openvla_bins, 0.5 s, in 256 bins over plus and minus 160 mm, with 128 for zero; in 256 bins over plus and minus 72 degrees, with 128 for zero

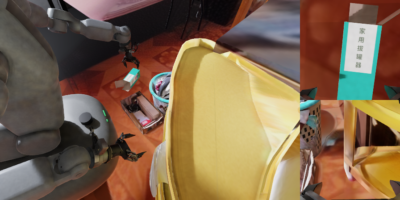R -47 205 709, 68 0 73, 56 64 -52, 97. L -140 -251 1197, 11 55 83, -95 -20 26, 97. Camera 918, 0 -62 -78

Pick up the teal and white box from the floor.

128 128 128 128 128 128 255 131 122 140 134 131 140 255
